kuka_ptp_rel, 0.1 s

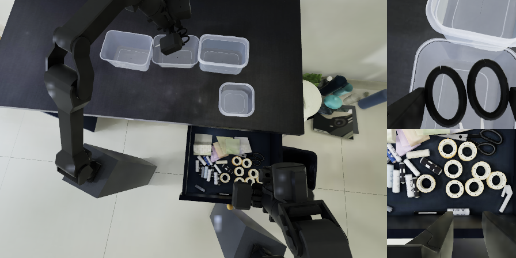R joints 31 65 50 -61 3 10, 190 -205 115, 23 8 -97, 36 -93 1, 19. L joints -4 133 129 -66 19 51, 521 214 135, 30 -36 -88, -84 -54 -7, 53. Camera 148 -13 675, 20 10 -98, 44 -90 0

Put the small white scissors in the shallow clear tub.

R: PTP_REL {A1 -0.19, A2 0.21, A3 -0.31, A4 0.50, A5 0.09, A6 0.14}
R: GRIP(18.8)
L: PTP_REL {A1 0.06, A2 0.24, A3 -0.08, A4 0.09, A5 0.22, A6 0.47}
L: GRIP(11.7)
